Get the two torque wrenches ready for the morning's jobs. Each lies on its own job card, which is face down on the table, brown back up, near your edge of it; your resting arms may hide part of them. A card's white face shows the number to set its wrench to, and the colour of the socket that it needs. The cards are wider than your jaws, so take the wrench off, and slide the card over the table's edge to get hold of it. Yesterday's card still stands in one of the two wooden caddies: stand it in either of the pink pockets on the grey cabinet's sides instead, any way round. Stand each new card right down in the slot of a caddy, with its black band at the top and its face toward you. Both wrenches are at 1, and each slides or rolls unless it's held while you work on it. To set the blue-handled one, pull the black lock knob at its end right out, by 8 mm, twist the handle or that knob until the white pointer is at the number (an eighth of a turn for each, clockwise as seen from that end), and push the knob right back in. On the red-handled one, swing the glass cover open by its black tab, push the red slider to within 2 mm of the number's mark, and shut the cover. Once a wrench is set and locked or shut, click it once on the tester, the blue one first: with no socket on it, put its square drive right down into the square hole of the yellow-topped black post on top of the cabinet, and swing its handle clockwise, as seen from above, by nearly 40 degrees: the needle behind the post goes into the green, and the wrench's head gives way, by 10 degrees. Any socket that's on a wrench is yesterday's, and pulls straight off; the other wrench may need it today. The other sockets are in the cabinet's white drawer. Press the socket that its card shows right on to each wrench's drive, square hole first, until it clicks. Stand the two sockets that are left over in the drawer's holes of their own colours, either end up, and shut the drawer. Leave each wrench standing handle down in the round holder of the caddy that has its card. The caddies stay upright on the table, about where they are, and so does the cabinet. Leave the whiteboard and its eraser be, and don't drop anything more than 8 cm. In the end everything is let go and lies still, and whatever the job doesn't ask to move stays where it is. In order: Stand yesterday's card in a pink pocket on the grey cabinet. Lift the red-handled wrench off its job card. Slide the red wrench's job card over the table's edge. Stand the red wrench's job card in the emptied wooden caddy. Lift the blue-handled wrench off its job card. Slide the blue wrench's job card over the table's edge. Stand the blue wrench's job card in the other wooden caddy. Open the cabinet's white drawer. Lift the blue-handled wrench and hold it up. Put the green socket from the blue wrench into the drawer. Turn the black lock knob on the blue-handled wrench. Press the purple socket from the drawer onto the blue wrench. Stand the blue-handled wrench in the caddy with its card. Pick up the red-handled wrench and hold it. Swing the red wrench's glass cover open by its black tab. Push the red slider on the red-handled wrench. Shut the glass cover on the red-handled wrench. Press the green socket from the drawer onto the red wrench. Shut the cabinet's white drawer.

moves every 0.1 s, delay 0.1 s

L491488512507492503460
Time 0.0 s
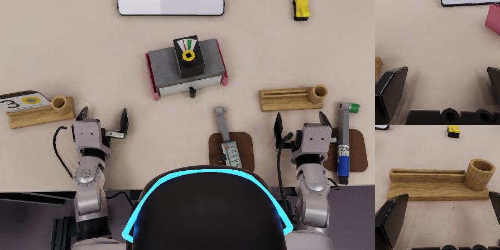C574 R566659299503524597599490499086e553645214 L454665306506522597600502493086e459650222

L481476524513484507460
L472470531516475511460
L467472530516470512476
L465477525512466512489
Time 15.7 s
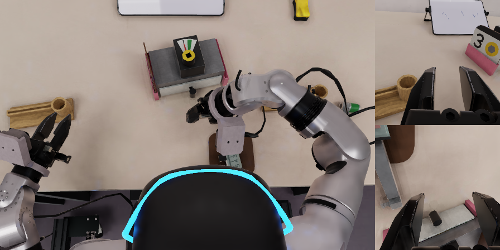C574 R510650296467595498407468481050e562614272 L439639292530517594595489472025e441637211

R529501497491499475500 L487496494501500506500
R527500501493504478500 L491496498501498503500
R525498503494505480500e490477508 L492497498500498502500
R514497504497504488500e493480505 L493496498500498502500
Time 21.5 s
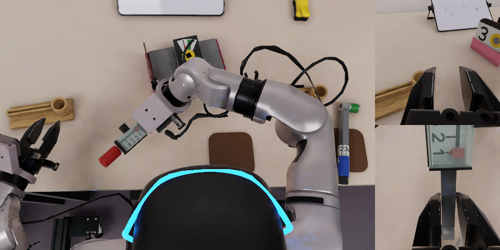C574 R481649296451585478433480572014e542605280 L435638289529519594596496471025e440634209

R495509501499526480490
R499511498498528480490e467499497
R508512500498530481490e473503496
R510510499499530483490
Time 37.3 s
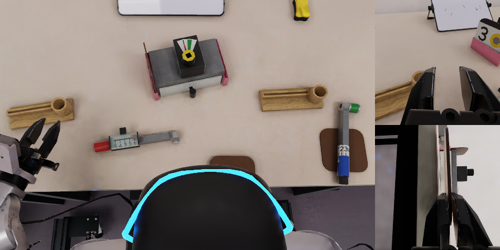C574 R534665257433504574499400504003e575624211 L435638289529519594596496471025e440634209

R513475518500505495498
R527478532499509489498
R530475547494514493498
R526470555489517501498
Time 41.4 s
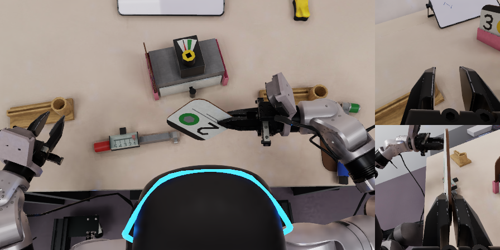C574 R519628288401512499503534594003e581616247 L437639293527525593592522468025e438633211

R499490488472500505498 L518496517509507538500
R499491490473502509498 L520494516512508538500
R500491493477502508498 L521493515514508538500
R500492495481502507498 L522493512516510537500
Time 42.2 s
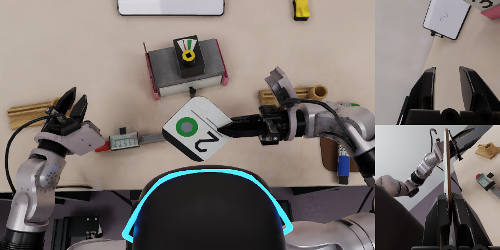C574 R518621282400500494496572569003e582612248 L448635303525518595531591474025e432629218

R501502501e498508500 L530491502522516531500
R502501502 L532492499522519528500
R502502502 L533492496523521527500
R501502501 L534493492523523524500
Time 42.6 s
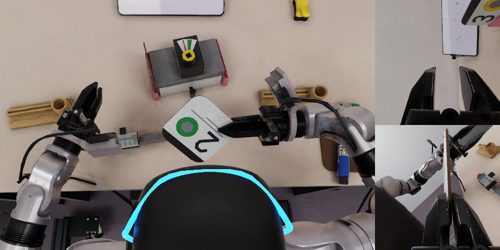C574 R518621282400499494496573568003e581614248 L458632305541506591493600497025e431627221

L534493490523525522500
L534493485522527519500
L533495482521529517500e498497517
Re498508500 L531495476519532514500e498496518
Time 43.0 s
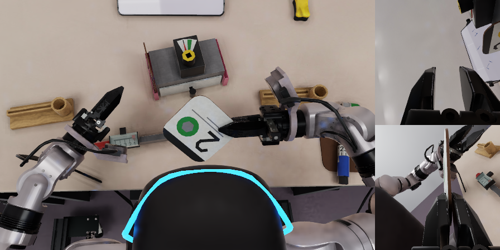C574 R518621283400500495496573568003e581614248 L469628303567496574472591530025e429625227

Re498509500 L529495473517534512500
L524496468513534510500
L520496467510534509500
L513497469507530507500
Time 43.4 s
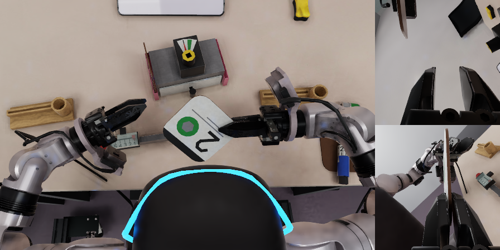C574 R518622283400500495496573568003e581616248 L480624294592495540479578559025e428623233

L508498472505527506500
L504499476502522505500
L502498479502520505500
L501499488501512503500
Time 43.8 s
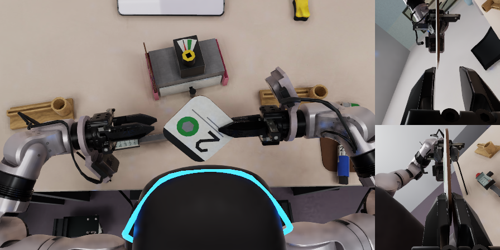C574 R518621283400500495496573568003e581616248 L484623285600500507495573568025e428619239

L499500496501505501500
hold
L499498502
L500498502
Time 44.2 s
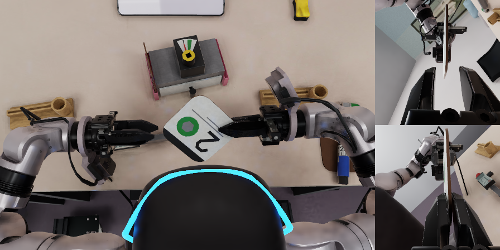C574 R518621283400500495496573568003e581616248 L485623283600502499499573568025e428618240

L500497502
L500497502
L500498502
L500498501
hold
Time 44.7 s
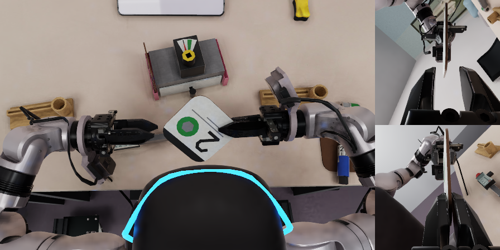C574 R518622283400500495496573568003e581616248 L485623283600502500499573569025e428618240

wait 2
L509500500
L519500499
L526501498
L527502496498501501500
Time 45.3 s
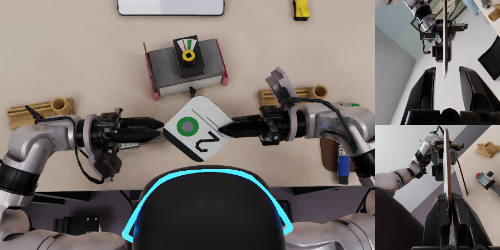C574 R518622283400500495496573568003e581616248 L488622284600501501498572570025e429620242

L527503496
L527503496
L517503497
L508503497
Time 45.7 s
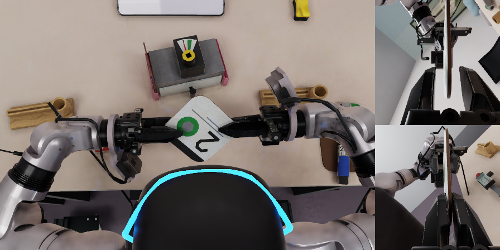C574 R518622283400500495496573568003e581616248 L498622284600502501498572569025e431623245

L502502497
L501501497
L501501497499501500474
L501501498499500500474
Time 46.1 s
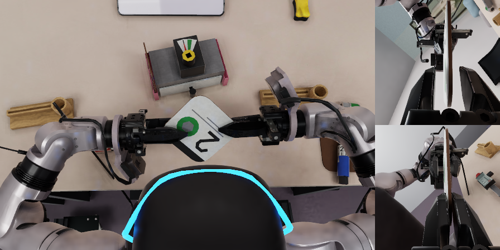C574 R518622283400500495496573568003e581616248 L499623284600502500498573569019e431624246

L500501498499500500488
hold
hold
hold
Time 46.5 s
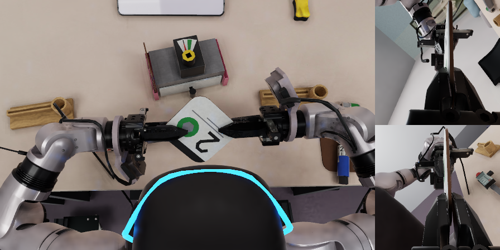C574 R518622282400500495496574568003e581616248 L499623283600502500498573568003e431624246

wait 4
R500499500501500500528
R500499501501500500528
R500500499500499500520
hold
R500502499
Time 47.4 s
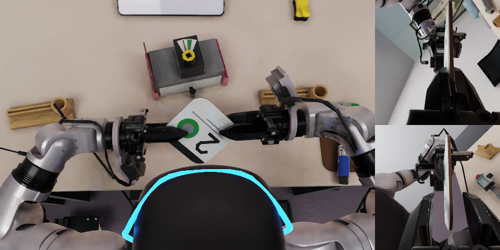C574 R518621283400499495496572569029e581616248 L499623283600503500498573568003e431624245

hold
hold
hold
hold
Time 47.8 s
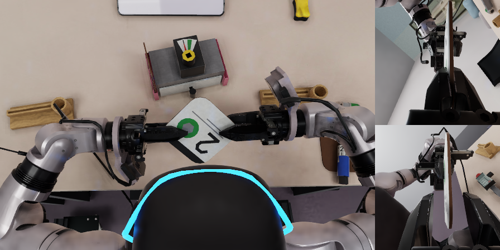C574 R518621283400499494496573568029e581616248 L499623283600503500498573568003e431624245

R515499500
R530499501
R540499502
R542498503
R528498502 L494491513499495490497
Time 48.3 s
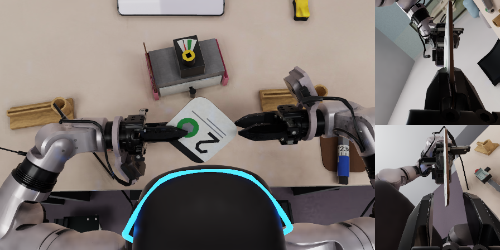C574 R528621283400499494495574567029e582613245 L499623283600502500498573568003e431624245

R513498502 L488483525497490479497
R503498501 L479478535497484471497
R502499501 L473476537498482468497
L466475537501480466497
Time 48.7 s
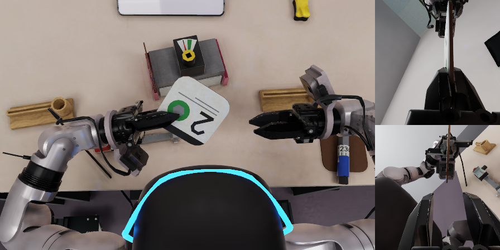C574 R533621283400498494495574568029e583611244 L494619291597478513508575566003e434629244

L461475537502478466497
L455478535503476467497
L451480533505476467497
L448483529506475468497
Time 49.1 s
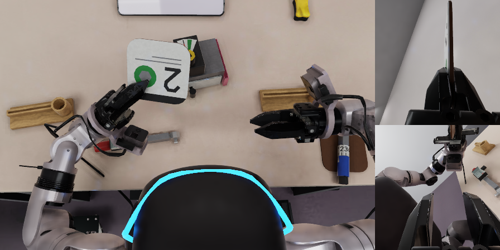C574 R533621283400499494495573568029e583611244 L481613303573442536519567571003e439637242

L447486526506474469497
L445487522506474469497
L445489520505474469497
L446492517504475469497
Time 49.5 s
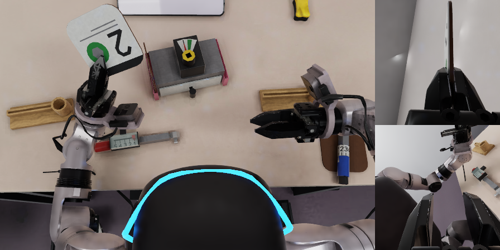C574 R533621283400499494496573568029e583611244 L463610311531418548518555582003e448643244

L447495515504476469497
L449500512503477468497
L450505510502478467497
L453510508501480466497
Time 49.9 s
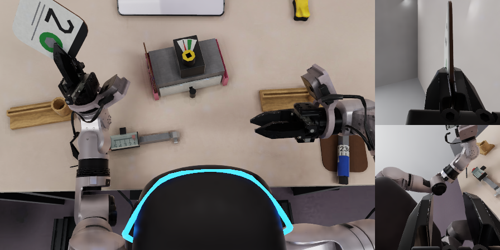C574 R533621283400499494496573568029e583611244 L444610316482413546511545589003e457646249

L456513507501482465497
L461516505501484465497
L463518504502485465497
L467519503503487464497
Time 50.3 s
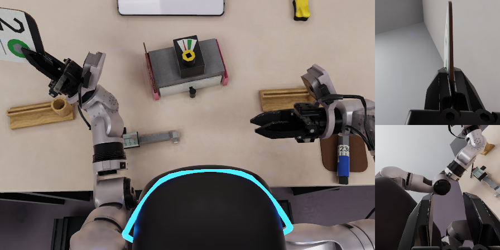C574 R533621283400499494496573568029e583611244 L429616318436432535507540591003e465643257

L470521502504488464497
L475522500505489464497
L479522500506490464497
L484521499508490464497
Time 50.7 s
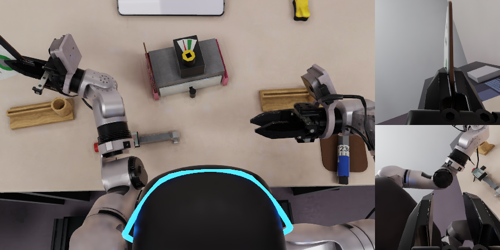C574 R533621283400499494496573568029e583611244 L418625317407469518507532595003e470637265

L487521498509490464497
L491520496511490465497
L494519495512489466497
L497515494512488468497
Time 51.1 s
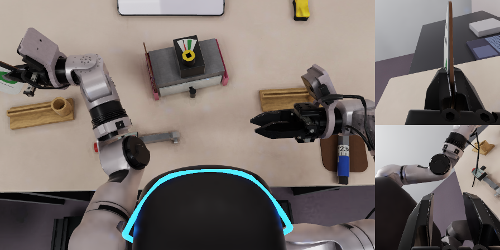C574 R533621283400499494496573568029e583611244 L413634315401514501504518598003e471629272

L500514495512489470497
L503510495511490474497
L505506496510490477497
L506502497509491480497
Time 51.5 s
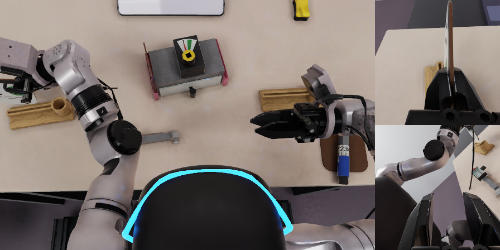C574 R533621283400499494496573568029e583611244 L413641312415552490492507599003e469621276

L506502498509491481497
L504497501506495489497
L501492503504498497497
L500488505502501503497
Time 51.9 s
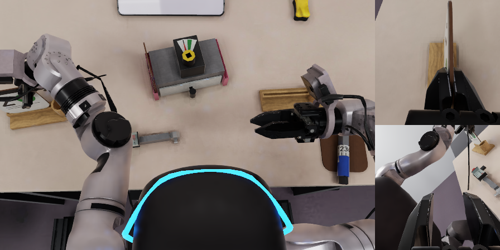C574 R533621283400499494496573568029e583611244 L415644310431571486482502598003e467616277

L500488505502501504497
L499488505502501504497
L499488505502501504497
L499488505502501504497
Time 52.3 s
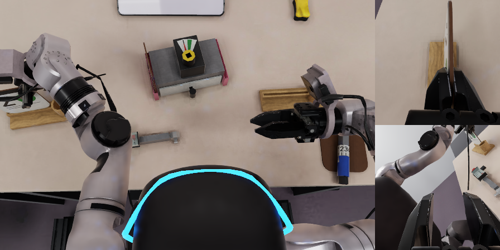C574 R533621283400499494496573568029e583611244 L415644310431571486482502598003e467616277

L499491503501501503497
L499494502
L499497501
hold
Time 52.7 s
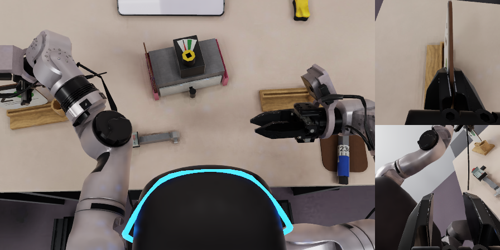C574 R533621283400499494496573568029e583611244 L415641312429569488483501599003e467616277

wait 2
L498502499
L498505498
L498507498
L499509498
L500509499
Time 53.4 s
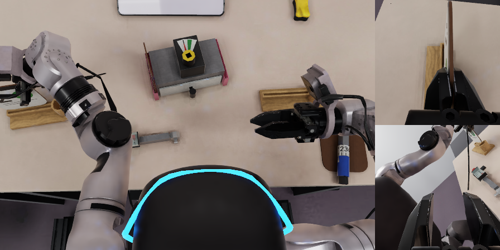C574 R533621283400499494496573568029e583611244 L414642311429569487483500599003e467616277

L501509499
L501508499
L501507498
L501506497
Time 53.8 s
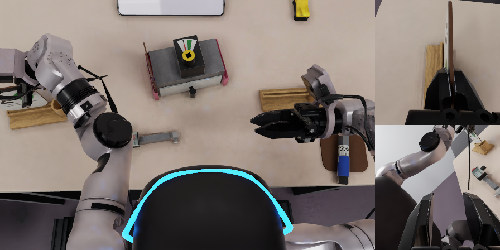C574 R533621283400499494496573568029e583611244 L414643311428569487483500599003e467617277

L501505496
L501505496
L500505496e505499501
L500506498e504498501
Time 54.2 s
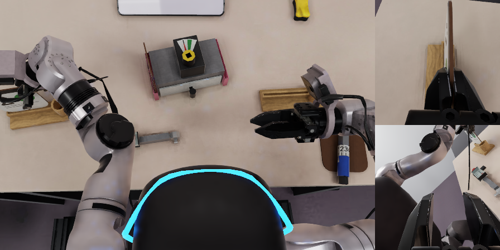C574 R533621283400499494496573568029e583611244 L414644311429569488483499599003e468618277

L500505498
L499506499
L499507500
L499509500
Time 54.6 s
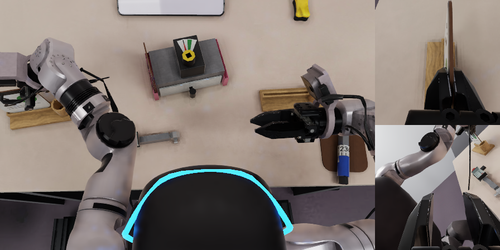C574 R533621283400499494496573568029e583611244 L415645311429570488483500599003e469617277

L499511499
L499509499
L499509499
L499510499
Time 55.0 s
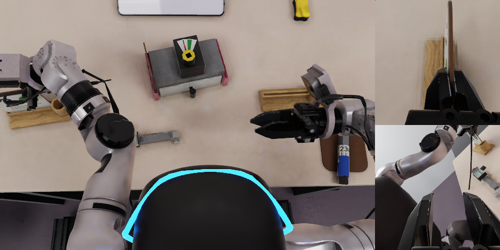C574 R533621283400499494496573568029e583611244 L414647311429569488483500599003e468618277

L500510499
L500507499
L500505499
L500504498
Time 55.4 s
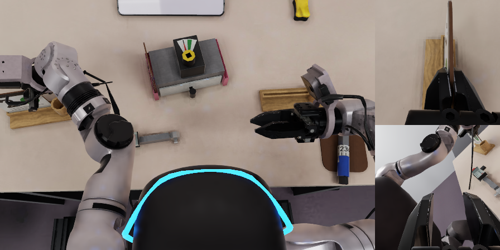C574 R533621283400499494496573568029e583611244 L414649311428569488483500599003e468619276

L500504498
L499504498
L500503499
L500502499
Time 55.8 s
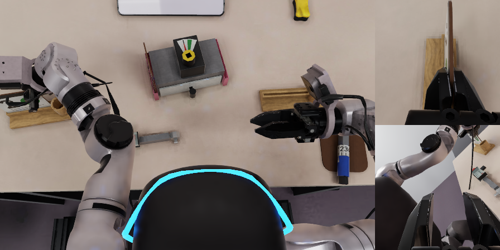C574 R533621283400499494496573568029e583611244 L414649311429569487483500599003e468619276

L500502499
L500502499
L500502499
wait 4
R505509513508505490519 L501501500500500500523
R510518525517509481519 L501501500500500500523
R515524535524511475511 L500499500500499500516
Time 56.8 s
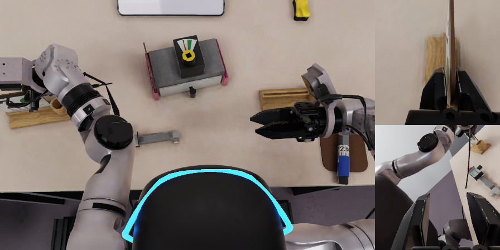C574 R534622285400505497502570572042e583611244 L414651310429569487483501599016e468619276

R517524537525511474500 L499496502
R520523539526510473500 L507488504
R523522539526509472500 L516480504
R526520538527507471500 L520475504
